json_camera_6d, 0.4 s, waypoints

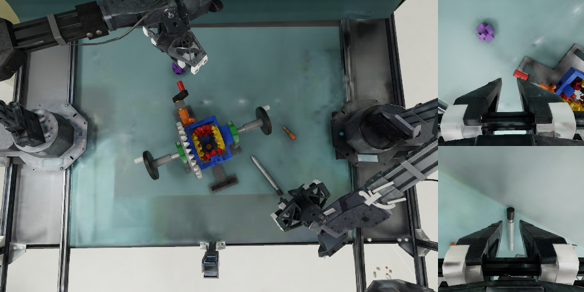R 192 145 731, -16 -5 99, -80 59 -10, 26. L -101 -213 651, -4 16 99, 77 64 -8, 22. Camera 797, 2 -16 -99
{"right": {"position": [0.192, 0.145, 0.731], "rotation": [0.573, 0.809, 0.131, -0.804, 0.586, -0.104], "gripper": 0.026}, "left": {"position": [-0.101, -0.213, 0.651], "rotation": [0.641, -0.753, 0.146, 0.767, 0.638, -0.075], "gripper": 0.022}}

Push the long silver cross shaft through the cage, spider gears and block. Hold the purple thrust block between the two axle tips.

{"right": {"position": [0.190, 0.143, 0.730], "rotation": [0.580, 0.803, 0.135, -0.797, 0.594, -0.111], "gripper": 0.027}, "left": {"position": [-0.115, -0.250, 0.682], "rotation": [0.311, -0.936, 0.164, 0.950, 0.312, -0.021], "gripper": 0.023}}
